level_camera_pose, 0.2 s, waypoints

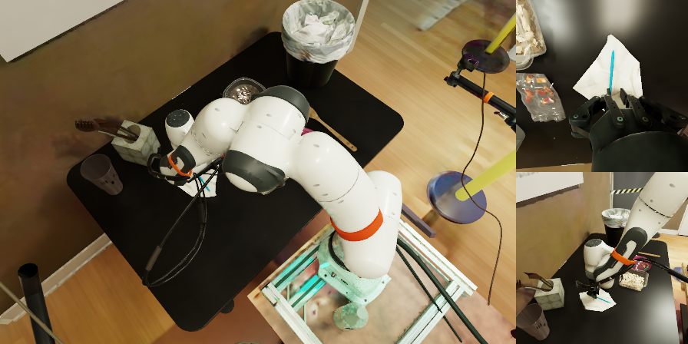R -236 1113 574, -2 100 1, -81 -1 -58, 28. Camera 1152, 0 89 46, 100 0 0
R441778394498600501419499442028

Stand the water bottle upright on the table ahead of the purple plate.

R446760378503600498431500428060
